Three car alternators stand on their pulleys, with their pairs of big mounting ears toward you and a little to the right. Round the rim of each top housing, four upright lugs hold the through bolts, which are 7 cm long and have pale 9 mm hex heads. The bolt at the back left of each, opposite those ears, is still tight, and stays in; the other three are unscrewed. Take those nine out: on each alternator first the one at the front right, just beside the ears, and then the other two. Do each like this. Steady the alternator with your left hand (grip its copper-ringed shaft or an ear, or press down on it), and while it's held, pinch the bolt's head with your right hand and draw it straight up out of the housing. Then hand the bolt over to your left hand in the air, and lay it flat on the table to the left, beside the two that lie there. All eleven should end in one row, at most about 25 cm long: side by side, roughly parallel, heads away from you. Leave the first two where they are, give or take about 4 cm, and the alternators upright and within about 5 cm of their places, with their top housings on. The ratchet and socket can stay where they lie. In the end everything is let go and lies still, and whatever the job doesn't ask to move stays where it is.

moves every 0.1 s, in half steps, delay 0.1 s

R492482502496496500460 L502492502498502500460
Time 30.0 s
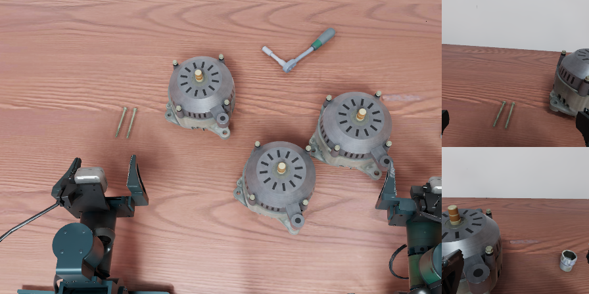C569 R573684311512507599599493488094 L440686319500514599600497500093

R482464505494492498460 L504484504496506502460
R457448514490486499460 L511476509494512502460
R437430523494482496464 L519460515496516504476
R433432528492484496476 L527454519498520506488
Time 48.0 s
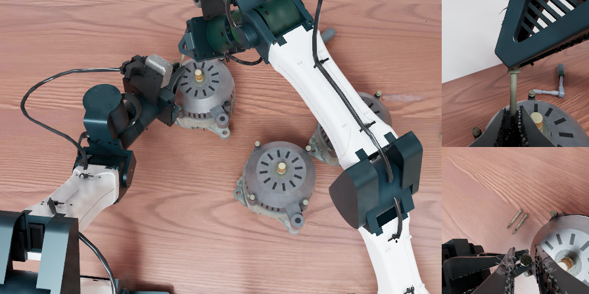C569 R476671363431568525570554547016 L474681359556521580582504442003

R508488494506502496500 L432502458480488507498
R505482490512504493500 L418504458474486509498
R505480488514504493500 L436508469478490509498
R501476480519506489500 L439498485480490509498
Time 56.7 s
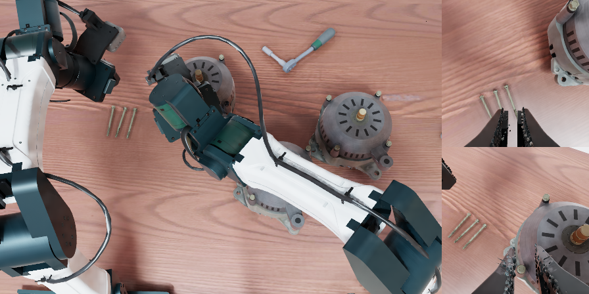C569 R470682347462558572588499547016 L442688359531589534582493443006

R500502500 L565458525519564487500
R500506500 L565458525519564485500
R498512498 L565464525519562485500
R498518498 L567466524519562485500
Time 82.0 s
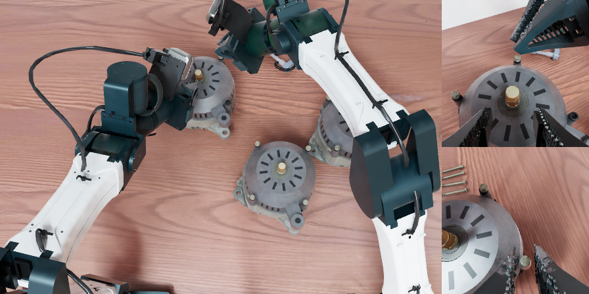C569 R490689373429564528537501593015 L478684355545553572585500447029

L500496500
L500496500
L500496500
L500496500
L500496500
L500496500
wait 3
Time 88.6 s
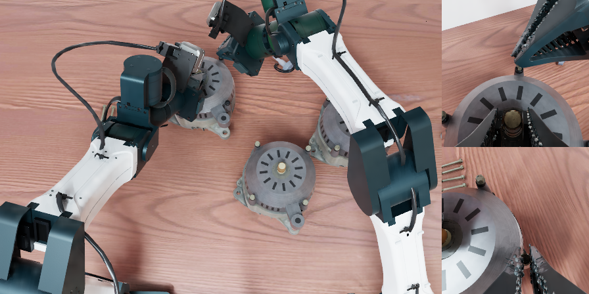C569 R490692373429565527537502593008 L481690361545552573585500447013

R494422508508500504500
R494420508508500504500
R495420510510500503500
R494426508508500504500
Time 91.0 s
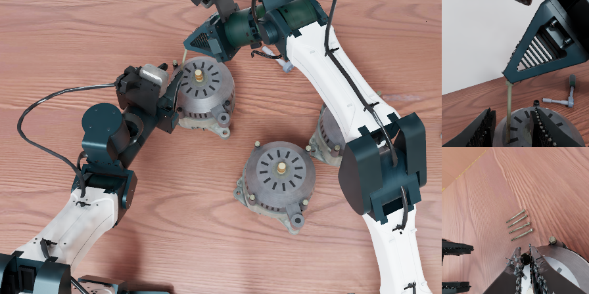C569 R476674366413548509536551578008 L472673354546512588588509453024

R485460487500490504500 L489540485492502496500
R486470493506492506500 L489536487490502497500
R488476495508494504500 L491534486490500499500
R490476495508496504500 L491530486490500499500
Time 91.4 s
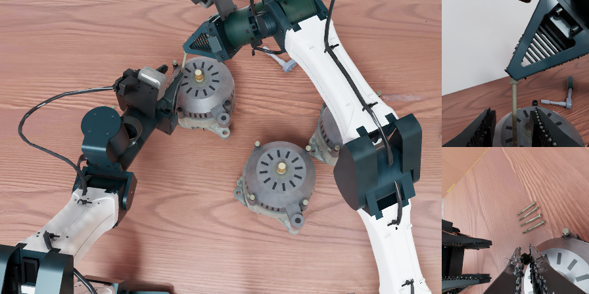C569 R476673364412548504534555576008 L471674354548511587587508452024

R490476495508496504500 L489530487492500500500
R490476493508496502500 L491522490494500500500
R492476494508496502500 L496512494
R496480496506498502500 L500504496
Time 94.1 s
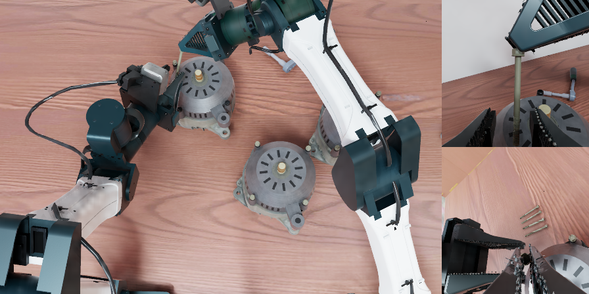C569 R475670363412547504532553578008 L471681358548516586587505451024

L513486517
L513486515
L509488512
L504492506
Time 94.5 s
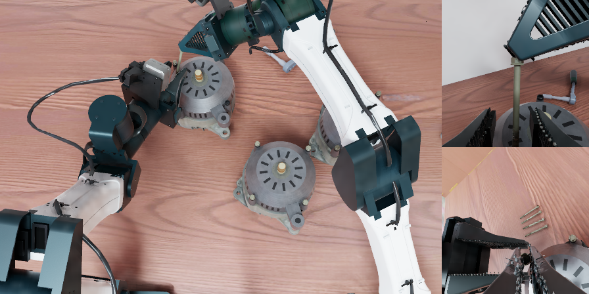C569 R475670363412547504532553578008 L472680360548515587587505451024

L502496504502500500476
L502496502502500500476
L502498502502500500494
L496498502
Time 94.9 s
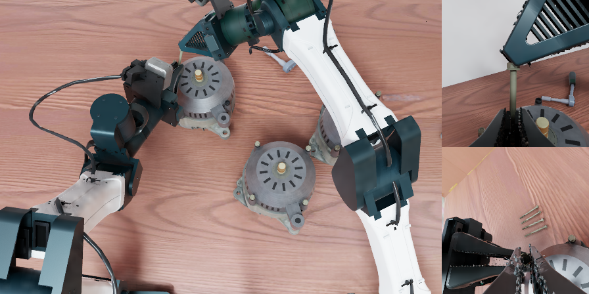C569 R475670364412547504532553578008 L473680360548515586587505451003

L496498502
L496498502
R500500498500500500511
R500500498500500500511 L496498502
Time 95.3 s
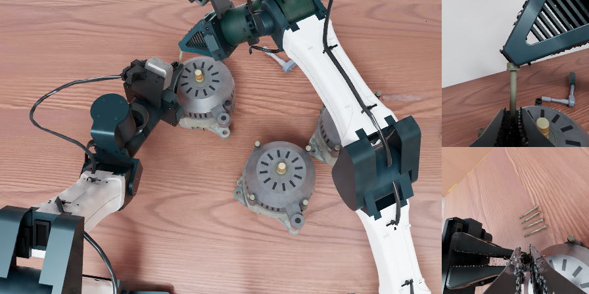C569 R475670364412547504532553578009 L473680360548514586587505451003

R500500498500500500507
hold
hold
hold
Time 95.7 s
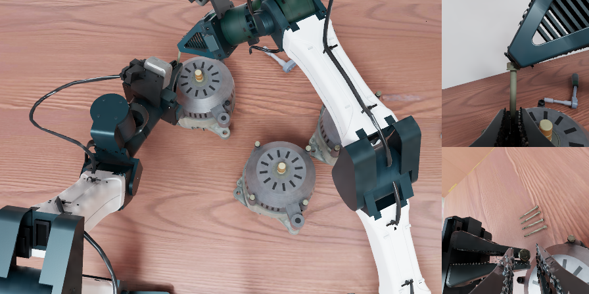C569 R475670364412547504532553579018 L473679360547514587587505452003

R508498496 L479506479492498502498
R516498491500502498500 L456510460484496505498
R516498491 L454504458486496505498
R531498474506506494500 L442506463484496507498
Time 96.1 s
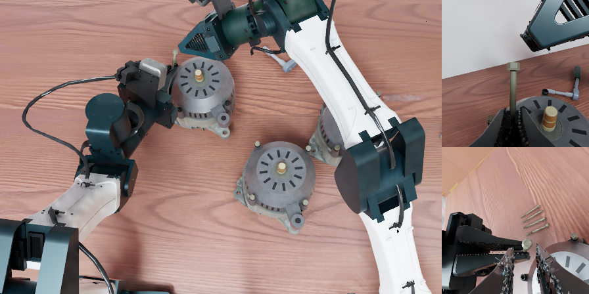C569 R475668362412547504532553578018 L469680359544519588589503454003

R548502461509510489500 L434526468472496510498
R552502461507512488500 L437524475474496509498
R554502459511514487500 L447498489484498509498
R556514455513516485500 L454488498486500509498
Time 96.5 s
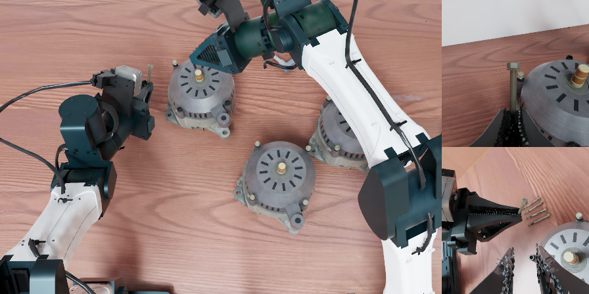C569 R482665354413549509536549579018 L457686354537537585592498461003

R561528447511518481500 L450492499482498509498
R548526463507516484500 L464490498490500509498
R548526465509516483500 L466494502490500509498
R552532461509516481500 L462508502482500509498
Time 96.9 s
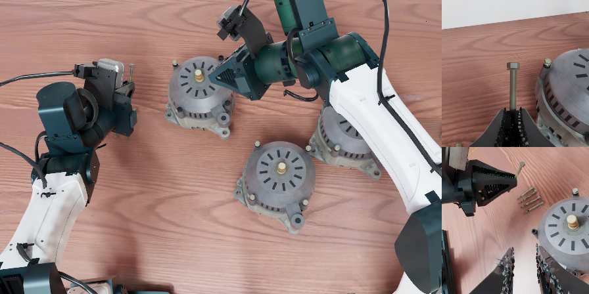C569 R490664344417553519544542579018 L449686355532548582594497465003

R557536449509518479500 L450514505476498509498
R544526466509516483500 L462512504484498507498
R546526465509516483500 L464512504484498509498
R550534459509518481500 L460520500480498509498
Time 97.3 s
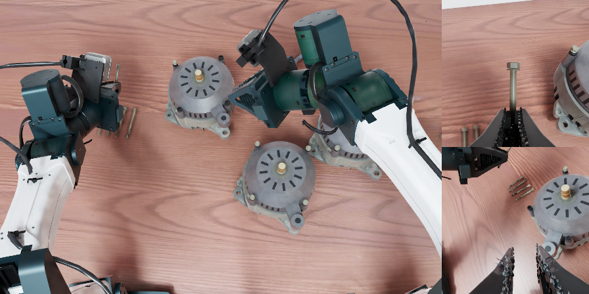C569 R498665335422556528553534578018 L442688356527558576595496469003

R555540447509520479500 L448526503476494509498
R542530462507516484500 L456520502482496509498
R538532462507516484500 L458524502481494511498
R544542458505516482500 L458530500479494511498
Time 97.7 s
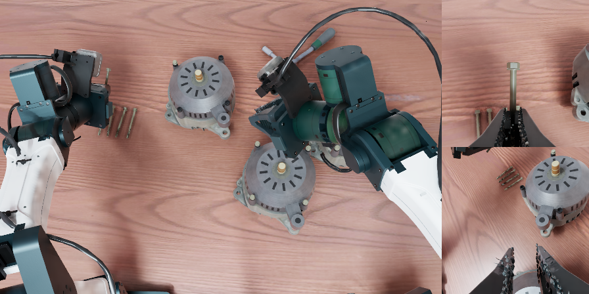C569 R506666326428559538560525576018 L435692356523568569596495473003

R551546445505518480500 L450540501475492511498
R540536462505516482500 L458532498480494509498
R542540460505518482500 L458538498480494509498
R546552455503518480500 L458548496476494509498
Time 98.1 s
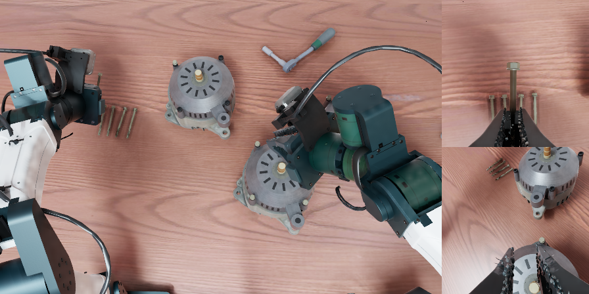C569 R512668316434559546566516573018 L429698357518577561597495478003

R553556445503520478500 L454560496473492511498
R544544464503518482500 L462550492476494509498
R541546472501518482500 L466556492480494509498
R539552474499518482500 L468564494482494509498
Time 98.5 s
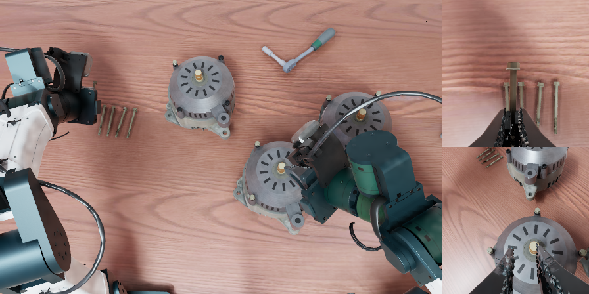C569 R519671307441560554572508569018 L423706357512585551598497482003

R536556470499516482500 L470574492480494507498
R533548476499516484500 L472566492482496507498
R527544489497514486500 L476550495490496507498
R520540499495512486500 L482538499496498504498
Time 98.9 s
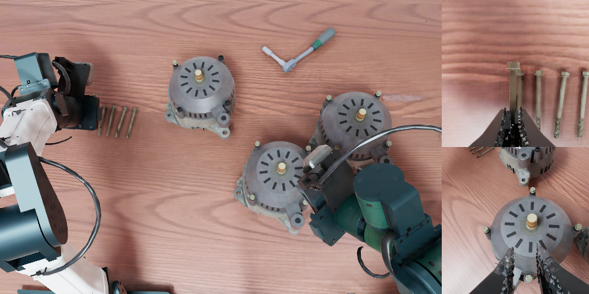C569 R523674301446560559575503566018 L420718356508590542599498486003

R514536501495510488500 L488534495
R512538501493506488500 L491536488
R510534501493506490500 L495536484494500500498
R508532502493506490500 L497536480492500500498
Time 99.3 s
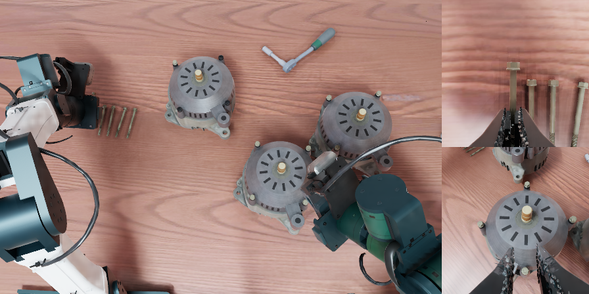C569 R525676300448560561577502564018 L418721359506590544599500487003

R510532501493506490500 L499538476490500501498
R508532500493504490500 L501540474490500499498
R508532500493504490500 L501540474490500499498
R506530502493504490500 L502536472492500498498
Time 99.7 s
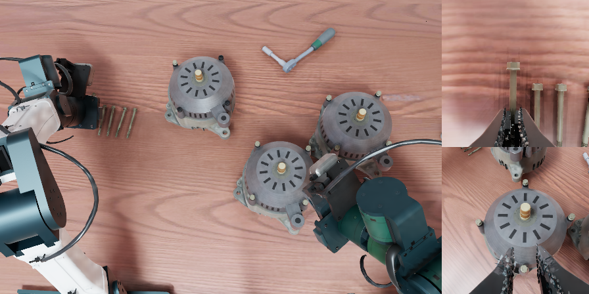C569 R526676299449560562577501563018 L418723360505590544599500487003

R506530502493504490500 L502530472492502498498
R506528502493504490500 L502526472492502498498
R504528502493504490500 L503524474492502498498
R504524504494504492500 L503524474492500498498
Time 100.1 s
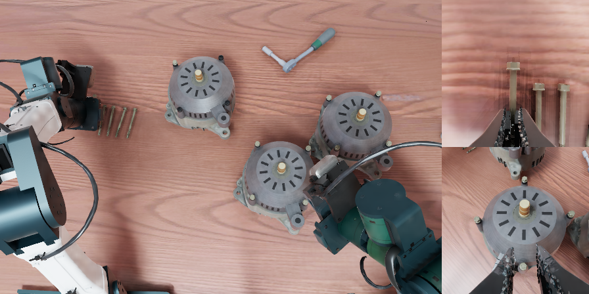C569 R526678299450561562578500563018 L418724359505590544599501487003

R502518504494502494500 L503524474492500498498
R502510502 L501518480492500498498
L499510488
L500504492
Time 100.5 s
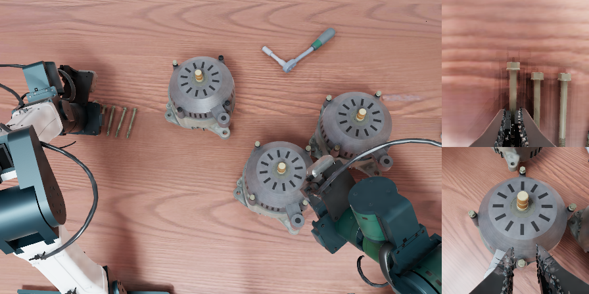C569 R526680299452564560578500562018 L418727357506591541599500487003

L500504494
L502504494
L500502494
hold
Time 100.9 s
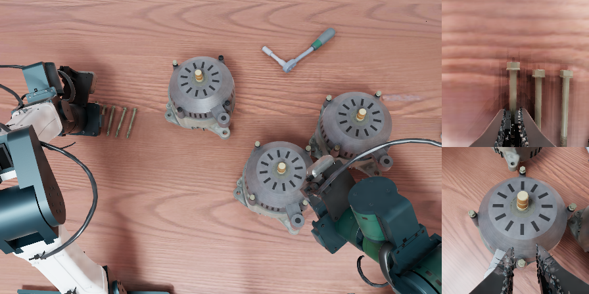C569 R526680299452564560578500562018 L418727357506591541599500487003

hold
hold
hold
L500500500500500500514
L500500500500500500513
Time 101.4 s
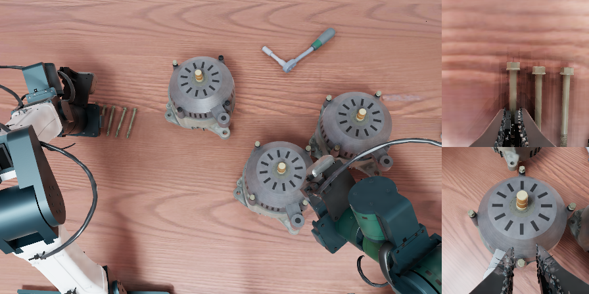C569 R526680299453564560578500562018 L418727356506591540599499487004

L500500500500500500509
hold
hold
hold
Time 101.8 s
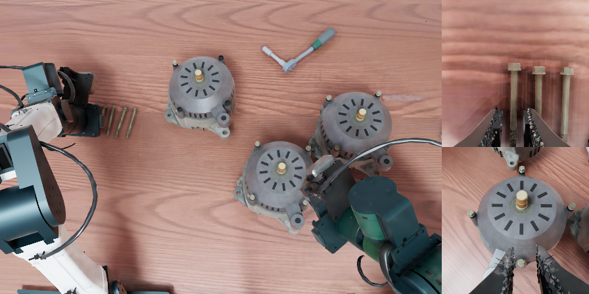C569 R526680299453564560579500562018 L418727356506591540599499487014

L500472500
L500442500
L501410510506502502500
L497382526516502503500
L494364538522502505500
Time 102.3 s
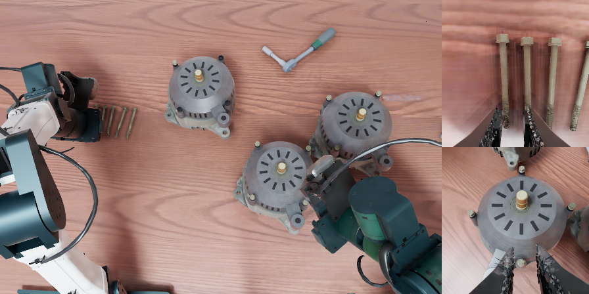C569 R526680299453564560579500562018 L419726351508595532599496487014

L496386536520502505500
L513396525522506503500
L531402510522510499500
L546392504524512497500
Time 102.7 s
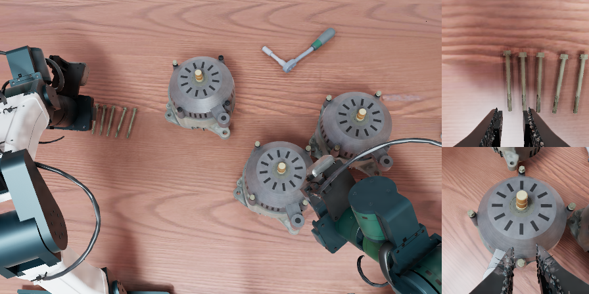C569 R526680299453564560579500562018 L419712352507593536599498487014

L542408506522512497500
L558420499522516495515
L572428490520518491515
L583426477520520491508
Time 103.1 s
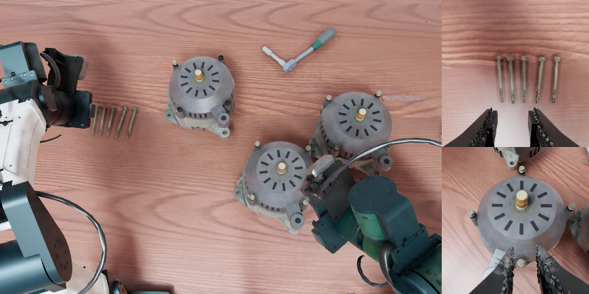C569 R526680299453564560578500562018 L424700350509590542598498483025

L571440482518518491500
L573448478517518489500
L578454470515518489500
L590450463517520487500
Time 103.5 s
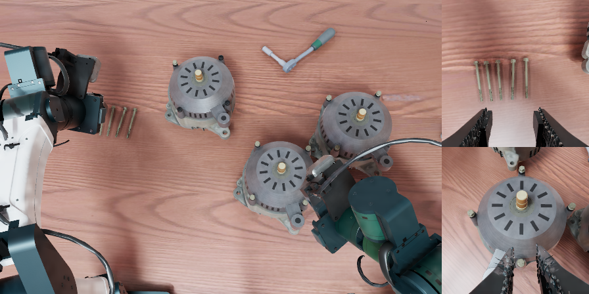C569 R526680299453564560578500562018 L431693347514587547597498476029

L575452472515516489500
L572458470515514487500
L578464464513514487500
L588462455515516485500
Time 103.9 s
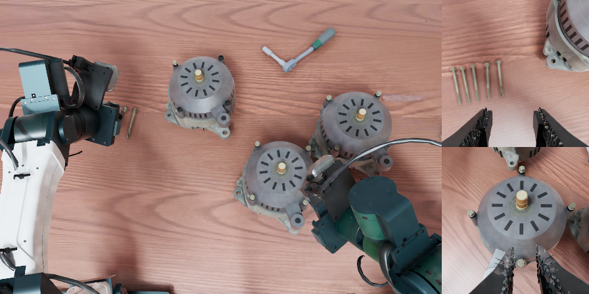C569 R526680299453564560578500562018 L443688340521583551594498466029

L572462468515512487500
L572464466515512485500
L576468464513512485500
L586466457515514485500
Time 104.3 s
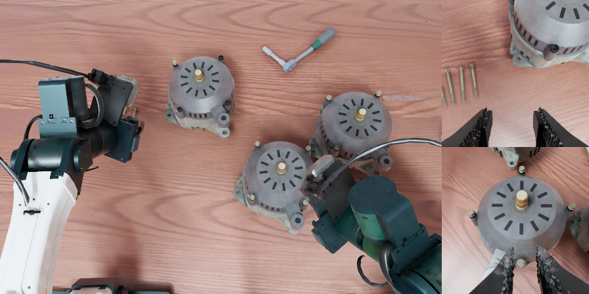C569 R526680299453564560578500562018 L452685334526580554591497460029

L568468468515510487500
R500500500 L566472466513510487500
R500502500 L568476464513510489500
R500504500 L578474456515510489500
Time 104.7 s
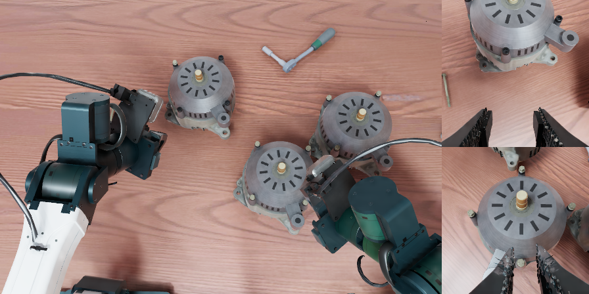C569 R526680299453564560578500562018 L465682327536575556587496450029

R498506500 L558474467513506489500
R498512498 L556478469511504489500
R498516498 L562482467513504489500
R500524498 L574482458513508489500
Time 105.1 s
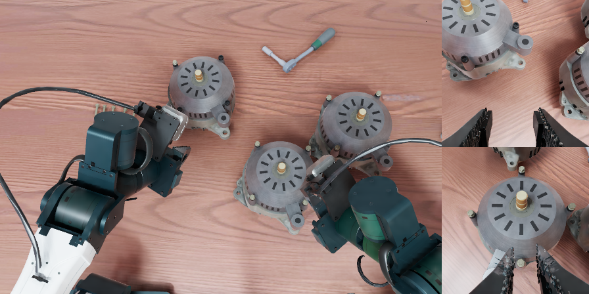C569 R526680299453564560578500562018 L474680321542571557583496444029

R500528498 L554480469511502489500
R502538496 L553482473511502489500
R502540494 L561486471513504487500
R502546492 L572488464513506487500
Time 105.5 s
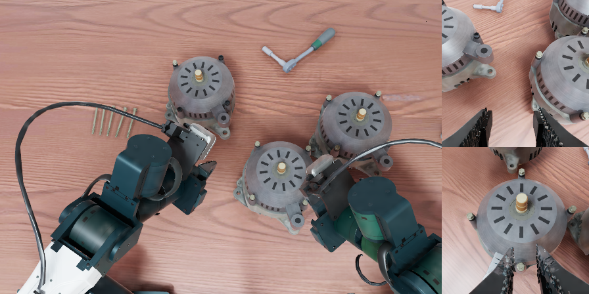C569 R526681300452563561578500562018 L487679314550565557577497436029

R502540492 L555488473509502489500
R502538494 L555492481509500489500
R502534494 L559498487511502489500
R502534494 L561502485511504489500
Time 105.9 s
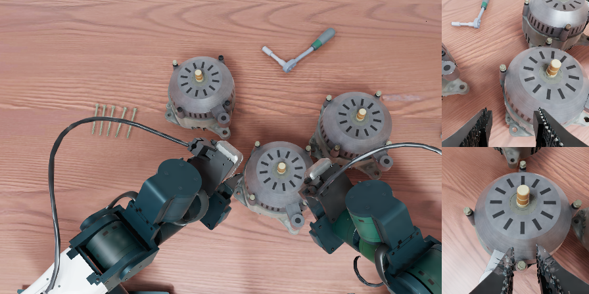C569 R526685300452563561578500562018 L498678309557558558572499431029

R502532494 L551508487508502494500
R502530494 L538504490506500494500
R502528492 L530498498506500492500
R502526492 L526498503504500492500
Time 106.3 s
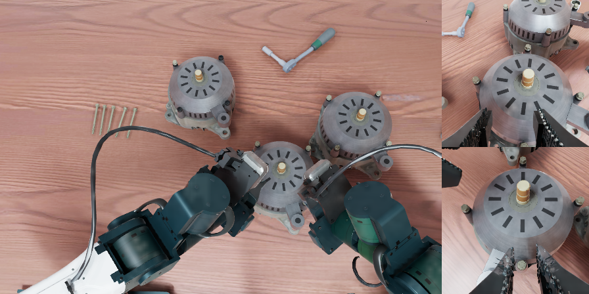C569 R526686300452563561578500562018 L505681307559556558570501428029

R502524494 L526502503504502494500
R502524494 L524502499502502494500
R502524494 L522500497502504494500
R502520496 L522498497504504494500
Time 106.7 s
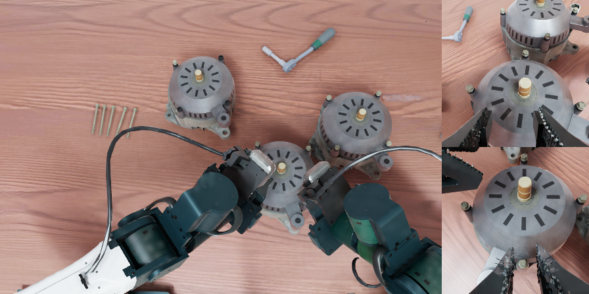C569 R526688299452564560578500563018 L509683309560555559569501428029

R502512500 L524498497504504494500
R502506500 L524500497504504494500
L518496495502504496500
L512494493
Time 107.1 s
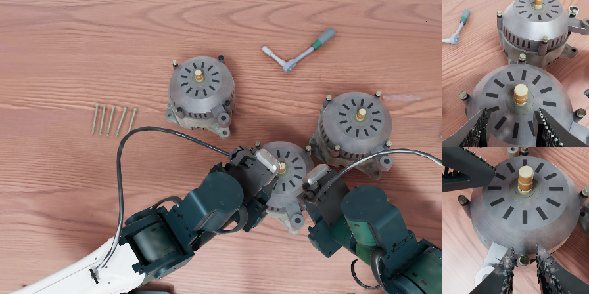C569 R526690299452564560578500562018 L511684309561553559569501428029

L512488491502504496500
L512488491502504496500
L512488491502504496500
L512488491504504494500
L510488495502502496500
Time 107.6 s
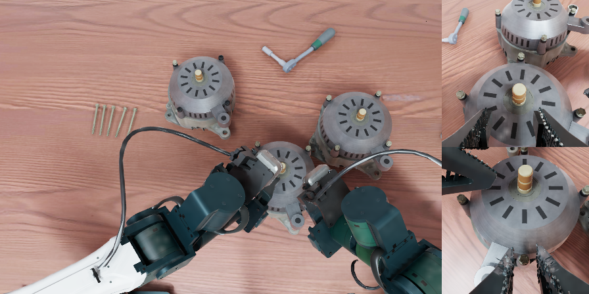C569 R526690299453564560578500562018 L511684309561553558568501427029

L506490498
L502494498
L502494500
L500494502
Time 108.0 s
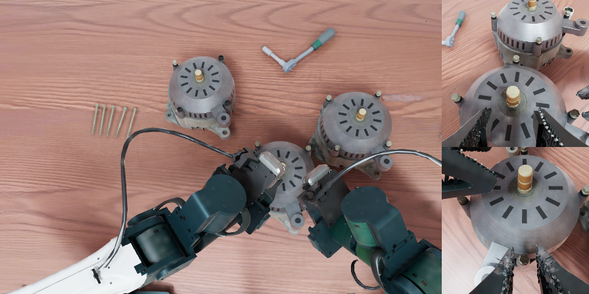C569 R526690299453564560578500562018 L512684308562553558568501426029

L500494502
L500494502
L500494502
L500494502
L500494502
L500494500
L500494500
L500494500
L500496502
hold
